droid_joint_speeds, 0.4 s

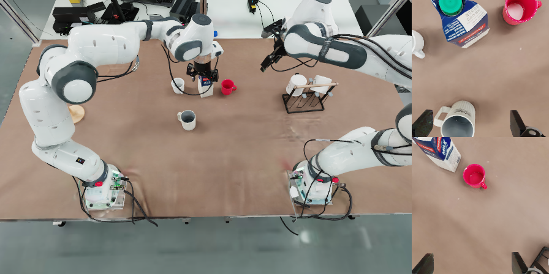R joints 29 -21 -3 -134 8 124 -16, 424 -284 351, 10 19 -98, 65 -75 -8, 85. L joints -26 22 -30 -97 12 117 -41, 408 19 254, -1 -1 -100, -29 -96 1, 85. Camera -280 28 1127, 41 -2 -91, -2 -100 1

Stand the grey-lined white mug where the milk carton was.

[0.00, 0.00, 0.00, 0.00, 0.00, 0.00, 0.00, 0.00, 0.02, -0.52, -0.19, -0.76, -0.32, 0.33, 1.02, 0.05]
